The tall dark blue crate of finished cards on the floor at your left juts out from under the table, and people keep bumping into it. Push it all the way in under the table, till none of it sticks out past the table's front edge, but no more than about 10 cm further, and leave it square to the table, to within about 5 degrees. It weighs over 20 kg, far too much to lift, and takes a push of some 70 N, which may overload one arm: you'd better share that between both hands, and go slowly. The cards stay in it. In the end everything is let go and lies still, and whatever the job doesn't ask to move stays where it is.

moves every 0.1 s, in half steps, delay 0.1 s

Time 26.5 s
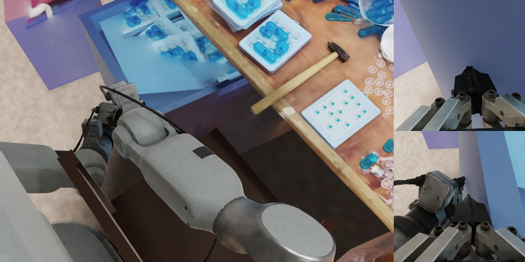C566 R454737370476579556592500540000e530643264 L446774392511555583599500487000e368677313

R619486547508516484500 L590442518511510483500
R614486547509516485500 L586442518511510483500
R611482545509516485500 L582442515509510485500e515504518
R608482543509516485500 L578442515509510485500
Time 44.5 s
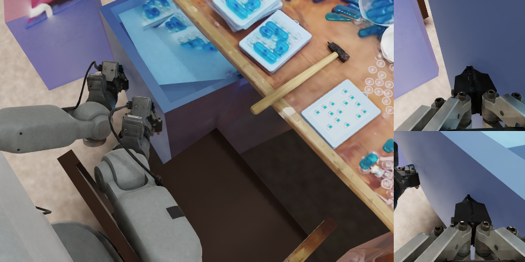C566 R472742375512562578599500485000e510673240 L444775425508554584600499491000e376679324

R600470517506516490500 L595442517509512485500
R602470518506516490500 L598442516509512485500
R614468525506518487500e517490499 L599440514509512485500
R605472525507516488500 L601440515509512485500
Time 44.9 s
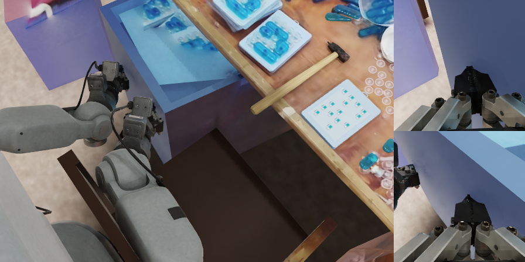C566 R471743375511562577599501485000e510673240 L444775425508554584600499491000e377679324

R646462538509522485500e520488503 L599438514509512485500
R608472531506516490500 L601438515509512485500
R643464546509522485500e515490507 L601438515509514485500
R607470536507514488500 L603440516509514485500
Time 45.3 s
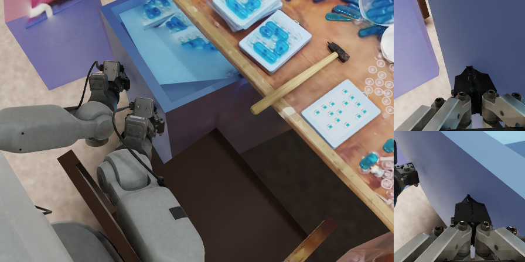C566 R473743375512562577599500484000e511672240 L444775425507554584600500492000e377679324

R654462555511522483500e513490510 L601438515509514485500
R610468539507516488500e507494504 L602438514509514485500
R648462556511522483500e508494510 L601438511511514483500
R609468541508516491500 L603438512511514483500
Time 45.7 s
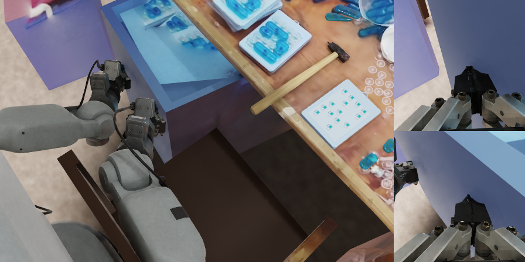C566 R474743375512563577599499485000e511672240 L445774425507555584600500492000e377679324

R661460567512524484500e511490516 L617432516512514481500e523506509
R609464544509516489500e506494506 L603440516509512485500
R657456569512524484500e508492517 L639426527513516480500e533508516
R613466546509516489500 L606442523511512483500
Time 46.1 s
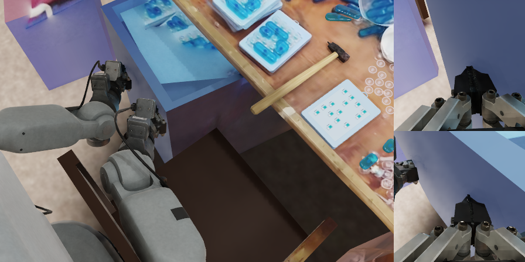C566 R473744374510563577599500486000e511672240 L444775424506555583600501492000e377679324

R656458568512524484500e511488521 L645426535514518478500e540508520
R500500500500500500500 L500500500500500500500
R500500500500500500500 L500500500500500500500
L490500501
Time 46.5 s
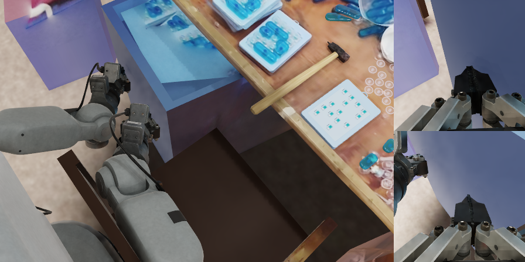C566 R471746372509564576599501487000e511672239 L446775424508554584600500491000e377679324

R482502491 L480508497
L487506499
L487506499
L487506499
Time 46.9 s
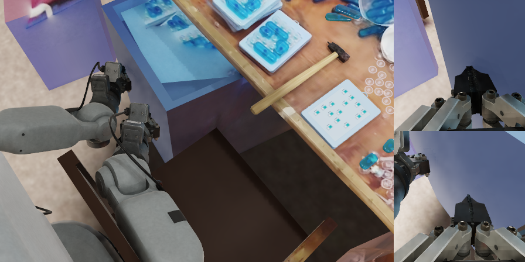C566 R469745372508564576599501488000e511672239 L445774424507554584600500491000e377679324

R499490502491490499500 L484504495
R499480506484480499500 L483506494
R509464520485476498500 L489506495
R511466521485476498500 L492508497
R512468522483476497500 L496508500
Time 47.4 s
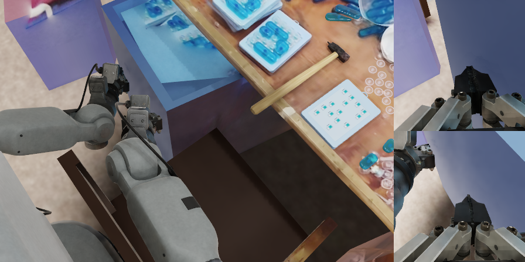C566 R469743372498573568600501503000e517667244 L444775423506555584600500492000e377679323

R512466526483478497500 L499510502
R520474524492488497500 L507504504
R523486519501498498500e529458530 L511500505
R523498509502502497500e526464523 L516494505501502498500
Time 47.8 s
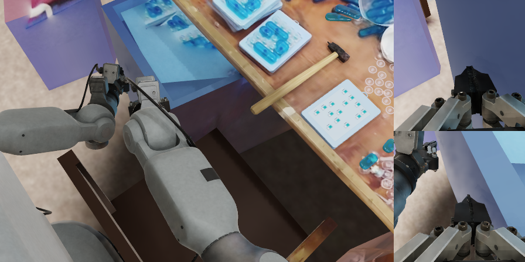C566 R471738376491579561599500515000e523660251 L444776423506555584600500492000e377679324

R531496510503502492500 L520492505502504497500
R536494518504506493500 L526488507503504495500
R549490523505508491500 L533484511503504495500
R563488527506510490500e515474514 L541478514504506493500
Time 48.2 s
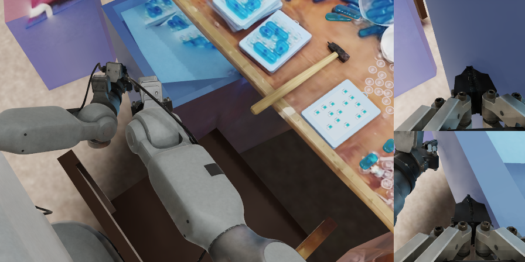C566 R472738376491579561599500514000e526655254 L446775424508554584600499491000e378679324

R577484531507512488500e518470516 L552470515505506491500
R586482532507512485500 L559464515506508490500
R594478534507514485500 L564460514506508490500
R597478537507514485500 L567456513506508490500
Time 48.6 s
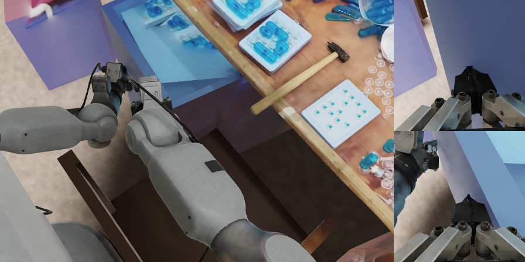C566 R472739376492579561599500514000e527653256 L446775424508554584600499491000e378679324

R601478539508516484500 L572454514507510488500
R604478541509516485500e519472512 L575454516507510488500
R607474540509516485500e523468509 L578452515507510488500
R611470538509514482500 L579452516508510486500
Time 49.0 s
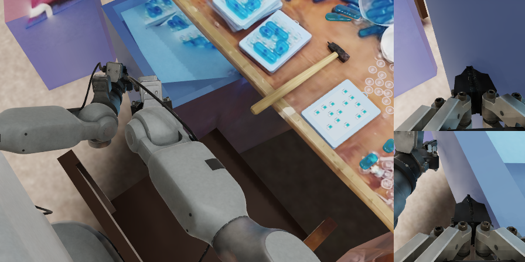C566 R472739376492579561599500514000e528652257 L446775424507554584600499492000e379679324

R612470539511516483500 L584450517508510486500
R615472543509516485500 L586450518508510486500
R615474543509516485500 L586450518507510488500
R614476544509516485500 L586452518507510488500
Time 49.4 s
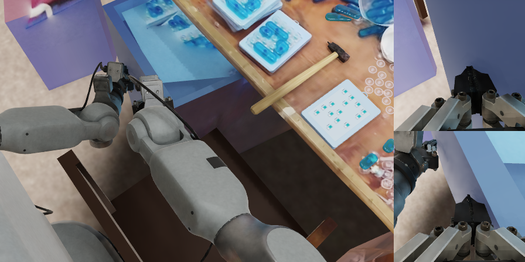C566 R473738376492579560599500514000e529650257 L447775424507554584600499492000e379680325

R615474543509516485500e520470505 L587450516508510486500
R616470541509516485500e523468505 L588448514508510486500
R615468538509514482500 L602442518509512485500e520504513
R619470540511516483500 L591450521508512486500
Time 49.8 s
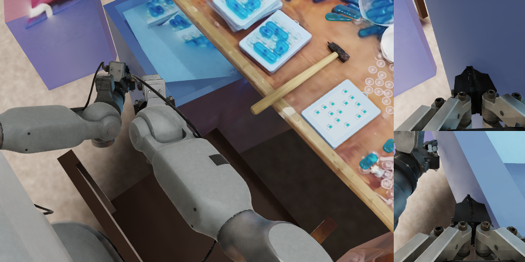C566 R474738377491579560599500514000e529648258 L448775424507554584600500492000e380680325

R617470542511516483500 L590448518508512486500
R615470543509516485500 L587448516508510486500
R613470542509514485500 L585446515508510486500
R613470542509514485500 L587446516508510486500
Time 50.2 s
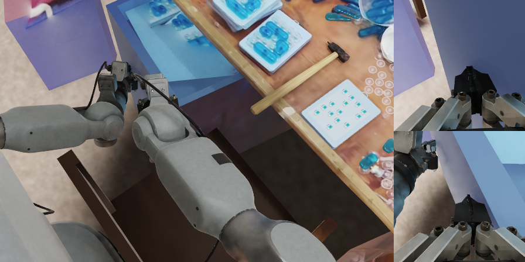C566 R476738377492579560599499514000e530647258 L450774424507555584600499492000e381680325

R615470543509516485500 L588446517508512486500
R615470543509516485500 L590446518508512486500
R630468552512518484500e518472504 L587446516508512486500
R615472545509516485500 L590444514508512486500
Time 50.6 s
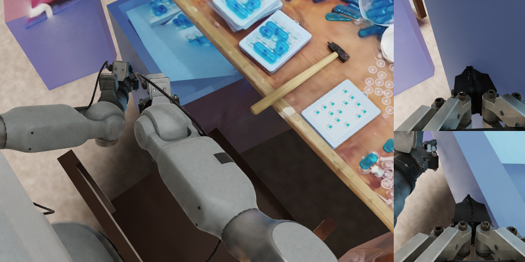C566 R476738377492580560599499514000e531647258 L450774424507555583600499492000e381680325

R616470544511516483500 L590444514508510486500
R616468541511516483500 L590444514508510486500
R632466549512518481500e517478499 L588444514508512486500
R615472545509516485500 L591444516508512486500
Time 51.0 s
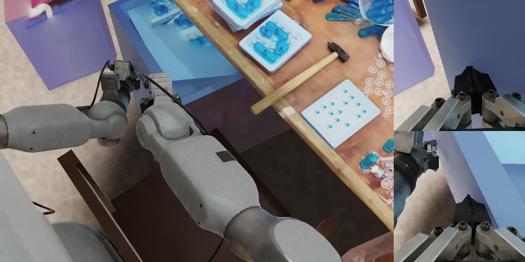C566 R477738377492579560599500514000e531645259 L451774424506555583600500493000e382680325

R617472546509516485500 L593444517508512486500
R618470545509516485500 L593446517509512485500
R631468550512518481500e515480498 L591446516511510486500
R618470545511516483500 L594444516510512487500
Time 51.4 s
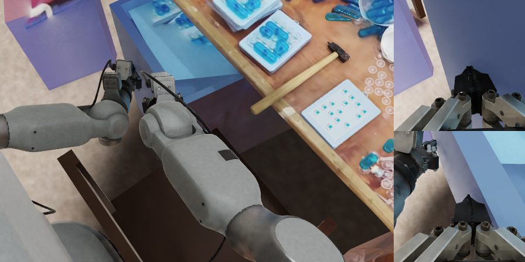C566 R479738378491580560599500514000e532644259 L453773424507555583600500492000e382680326

R619468543511516483500 L595442514508512486500e517500518
R617466542511516486500 L592444515508512486500
R616466541511516486500 L608438520509512485500e525500525
R619466543511516483500 L599446519509512485500
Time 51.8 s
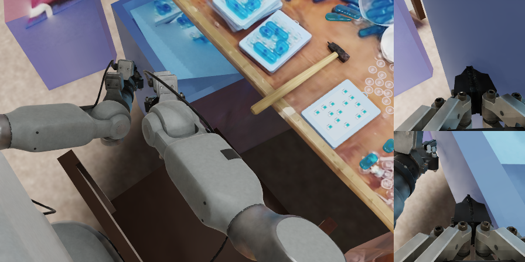C566 R480738378491580560599500514000e532644259 L454773424507554584600500492000e383680326

R636464551512518481500e517476499 L595444517509514485500
R622468547511516483500 L596442512507514485500
R618466545509516485500 L595440509507512485500
R630464552513518482500e515480498 L589440508509512485500
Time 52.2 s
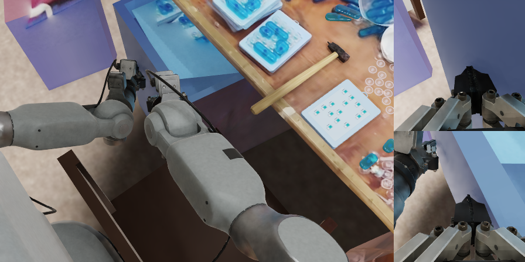C566 R481737378492580560599500514000e533643259 L455773424506555583600501492000e384680327

R614468544512516484500 L592440510509512485500
R615466543511516483500 L591442512509512485500
R615464543509514485500 L592444515509512485500
R615464543509514485500 L592446515508512486500
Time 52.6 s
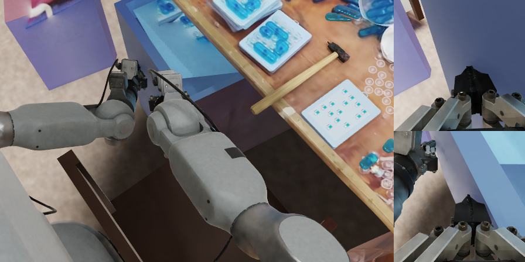C566 R482737379492580560599500514000e533643260 L457772424507555584600500492000e384680327

R615466543511516486500 L591446516508510486500
R630464552512518484500e513480498 L590444514508512486500
R614468547509516485500 L591442512509512485500
R614466544511516483500 L592442510509512485500
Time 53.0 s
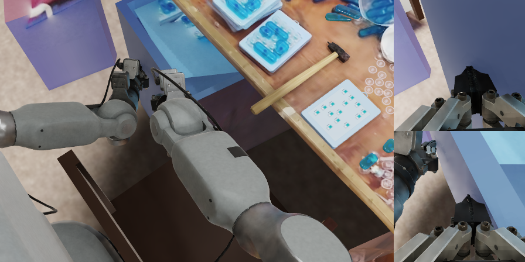C566 R483737379491580560599500514000e533642260 L458772424506555584600500492000e385680328

R614462540511516483500 L591442512508512486500
R629460549513518482500e515480495 L590444511508512486500
R614466544511514486500 L591442512509512485500
R614466544511514486500 L591442512509512485500e517498518
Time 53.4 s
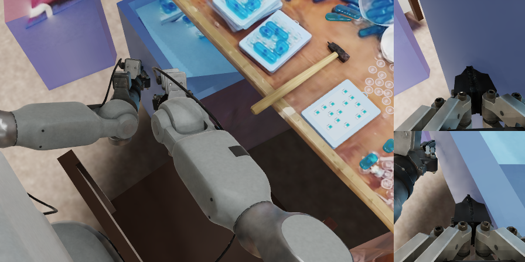C566 R484737379492580560599500514000e534641260 L459771424507554584600500492000e386680328

R615464543511516483500 L593442513508512486500e518498520
R615464543511516483500 L606438519508512484500e525498525
R618464545511516483500 L599444519508512484500
R616466544511516486500 L595444517509512485500
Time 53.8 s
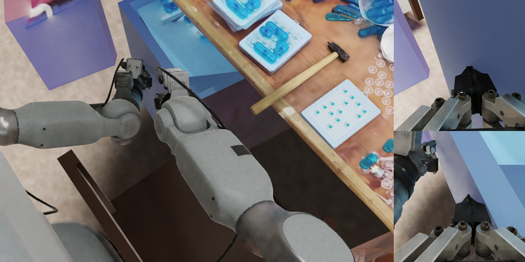C566 R486737380492580560599500514000e534641260 L460771424506555583600500493000e386680329

R612466543511514486500 L592444515508512486500
R624462551512516484500e513480498 L588444514508512486500
R629464549512518484500e513480498 L587442511508512486500
R609468541508516486500 L591440509508512486500
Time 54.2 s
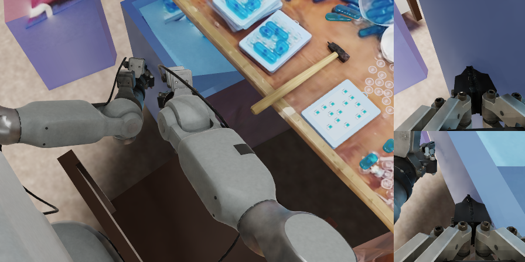C566 R485737379491580559599500515000e534640260 L461770424506555583600500492000e387680329

R661460571515522479500e512478503 L589440508509512485500
R615468550511514486500 L592440510509512485500
R645466566514520481500e508482503 L590442511509512485500
R612470548509516485500 L591442512509512485500
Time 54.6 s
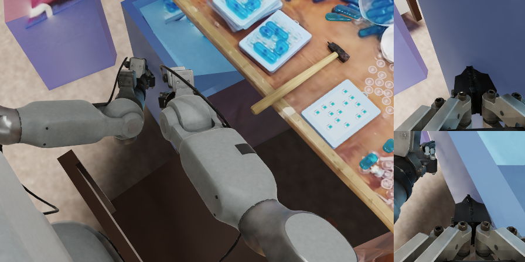C566 R486737379490580559599501515000e534640260 L462770424506555583600500492000e387680329

R662464577516522477500e506482509 L591440509509512485500
R500500500500500500500 L500500500500500500500
R500500500500500500500 L500500500500500500500
R495498497
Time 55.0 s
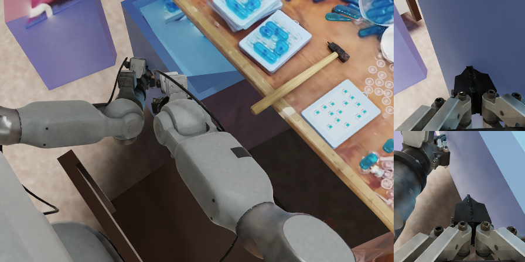C566 R484738378489581558599501516000e534641259 L462770424507555583600500492000e387680329

R482502491
hold
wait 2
R504500505503498499500 L473504516500498500500
R510502514504496498500 L448508534500496500500
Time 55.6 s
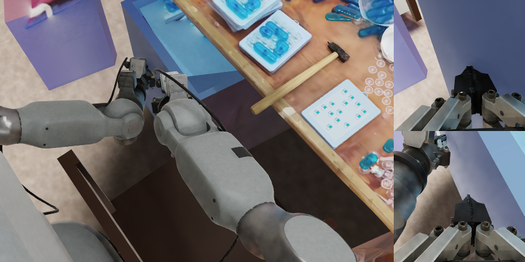C566 R483738377489581558599502516000e534641259 L462770424507555583600500492000e387680329

R515504514 L451508533
R515502518504498498500 L462510542501494503500
R512502522506496499500 L468512556499494502500
R513506517 L474508550
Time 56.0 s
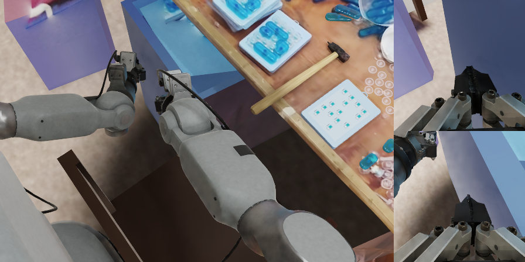C566 R485738379487579560598501519000e534640260 L454772431504555584600500495000e385679332

R516502512 L490500527
R513498510502500497500 L507500507501500498500
R522494514503502495500 L518494504
R527492514503504495500 L520492505502502497500
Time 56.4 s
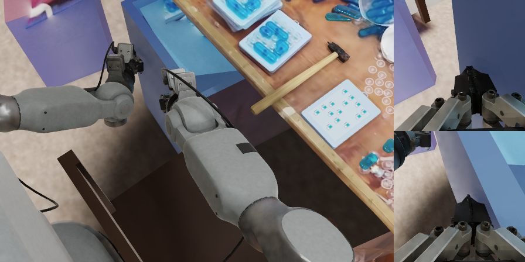C566 R487739381488579560598500520000e534640261 L452772437503554584600500496000e387679334

R542488519504506493500e501506494 L530486509503504495500
R557482526505508491500e503504492 L534482509503504495500
R571478530508512491500 L545476514504506493500
R586474536509514489500 L557468514505508491500
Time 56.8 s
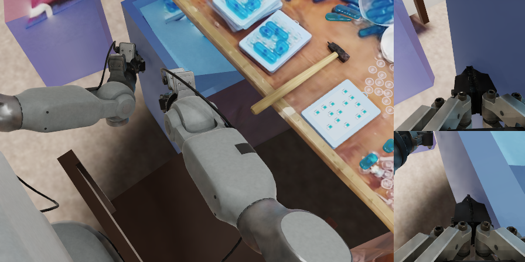C566 R487739381488579560598499520000e533641261 L454771437504554584600499496000e388679334

R593472536508514486500 L561462512505508489500
R601468539509516485500 L567454509506510487500e509504496
R606468542509516485500 L570452508507510488500e510504495
R609466541511516486500 L574450510507510488500
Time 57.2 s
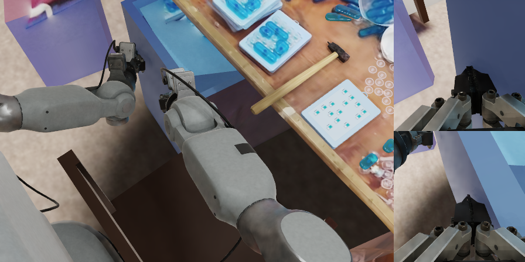C566 R487739381488579560598499520000e533641261 L454771437504554584600499496000e388679334

R612464543511516486500 L577452512507510488500
R615464543509516485500 L580452514507510488500
R617462542509516485500 L582452515508510486500
R621460544512516484500 L587450516508510486500
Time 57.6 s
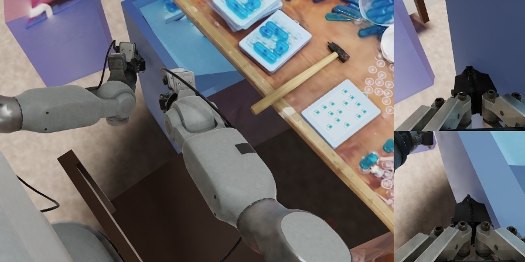C566 R487739381488579560598500520000e533641261 L454771437503554584600499496000e388679333

R623460545512516484500 L588448514507512488500
R621460544512516484500 L587446511507512488500
R638458555513518482500e512484496 L586446509508512486500
R622466550509516485500 L588446510508512486500
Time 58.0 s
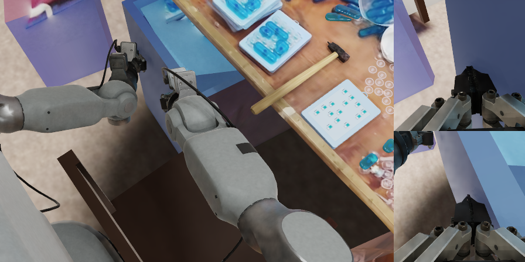C566 R487739381488579560598499520000e533641261 L455771437503554584600499497000e389679333

R623464548509518485500 L589446512508512486500
R624458543512518484500 L588448514508510486500
R622456542512518484500 L588450517507510488500
R640454551513520482500e516480493 L587450516507512488500
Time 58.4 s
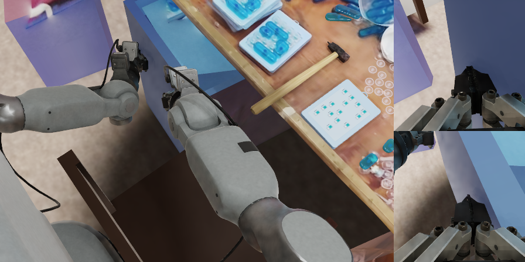C566 R488739382488579559598500520000e533641261 L456770437503554584600499497000e389679333

R624462546512518484500 L589448512508512486500
R623464548512516484500 L587446511508512486500
R622462547512516484500 L589448512508512486500
R641460557513518482500e512480500 L587448511508512486500
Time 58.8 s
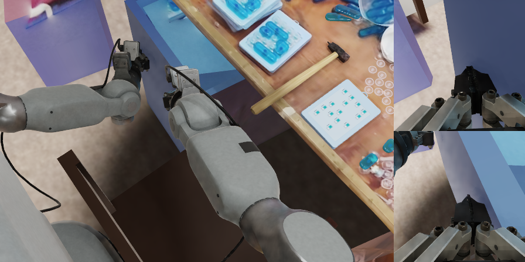C566 R489739382488579560598500520000e534641260 L457770437503554584600499497000e390680334

R626464547511516483500 L589446512507512488500
R656458563514522478500e512480500 L588446510507512488500
R625462549511518483500 L591444509508512486500
R678454577516524474500e511478505 L591444509508512486500
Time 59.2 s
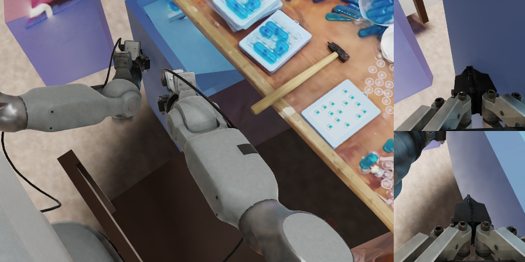C566 R485740380484580558597503522000e534641260 L457770437503555584600500497000e390680334

R500500500500500500500 L500500500500500500500
R500500500500500500500
R497498498 L509494501
R482504491 L509494501
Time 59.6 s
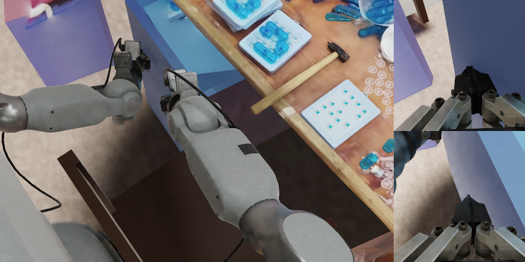C566 R485740379485580558598502522000e534641260 L457770437503555584600499497000e390680333

L509494501
L509494501
L509494501
R509492508501502498500 L501496491
R518490516504504498500 L493498484
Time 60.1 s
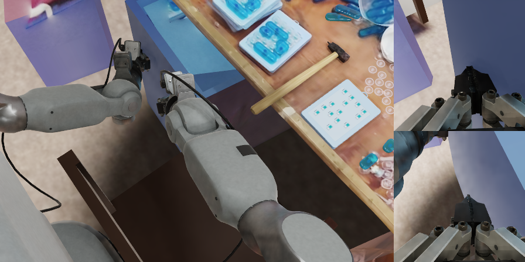C566 R484741379484580557597503522000e534641260 L457769437503554584600499497000e390680333

R524486522505504496500 L496510483499502502500
R526486523505506496500 L497520486499500506500
R521488520505504496500 L503516492
R517492515 L508506498500500500500
